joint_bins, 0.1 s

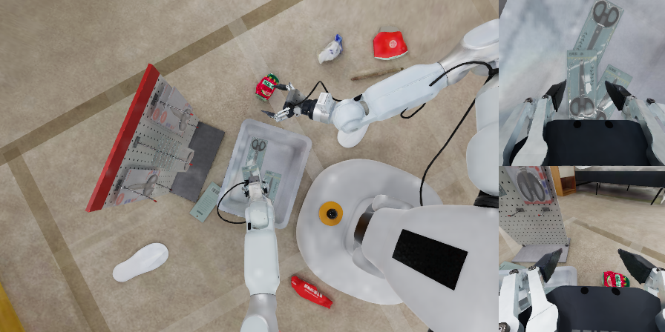R joints -49 22 -23 112 66 8 39, 508 -304 312, 91 0 -42, 0 -100 -1, 95. L joints -1 -63 80 -80 -74 32 -9, 427 1 76, 17 -30 -94, -85 -53 2, 70. Camera 465 -18 1184, 1 -4 -100, -93 -37 0

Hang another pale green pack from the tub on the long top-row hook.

128 128 128 128 128 128 128 254 129 122 134 140 126 122 135 94
